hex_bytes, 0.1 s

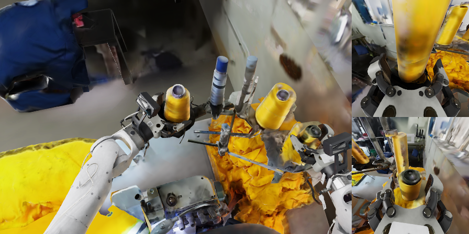R 367 737 364, -35 5 94, 94 0 35, 84. L 5 759 456, 76 -1 65, 65 0 -76, 110. Camera 1061, 0 87 49, 100 0 0

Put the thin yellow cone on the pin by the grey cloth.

81C8047648008008004C682881077780080080015A
